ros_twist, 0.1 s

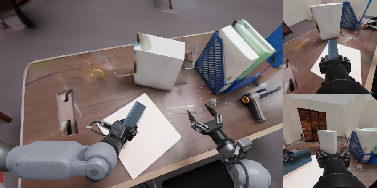R 417 -322 230, 92 26 -28, 28 -96 3, 90. L 391 -41 124, 60 -36 -71, -51 -86 0, 55. Camera 152 3 853, 47 -12 -87, -6 -99 11

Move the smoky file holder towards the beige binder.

right_twist: {linear: {x: 0.000, y: 0.000, z: 0.000}, angular: {x: 0.00, y: 0.00, z: 0.00}}
right_gripper: {position: 0.090}
left_twist: {linear: {x: 0.011, y: 0.024, z: 0.002}, angular: {x: 0.00, y: 0.00, z: 0.00}}
left_gripper: {position: 0.014}
